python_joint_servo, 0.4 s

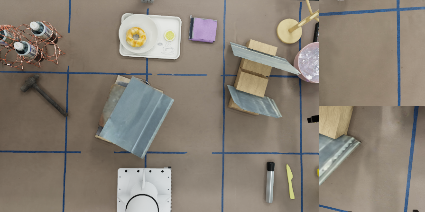R joints 88 -102 103 -102 149 -11, 367 -754 196, -15 26 -95, 5 -96 -27, 87. L joints -90 -84 -95 -83 -133 9, 421 864 211, -11 4 -99, -6 -100 -3, 87. Camera 379 -41 1300, 4 -3 -100, 0 -100 2
right.servo_j([1.531, -1.783, 1.793, -1.772, 2.600, -0.187])
right.gripper.move(0.087)
left.servo_j([-1.579, -1.460, -1.662, -1.443, -2.322, 0.151])
left.gripper.move(0.087)

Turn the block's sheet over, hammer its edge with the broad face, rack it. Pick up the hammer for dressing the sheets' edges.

right.servo_j([1.278, -1.898, 2.076, -1.972, 3.093, -0.175])
left.servo_j([-1.364, -1.388, -1.784, -1.758, -2.248, -0.478])
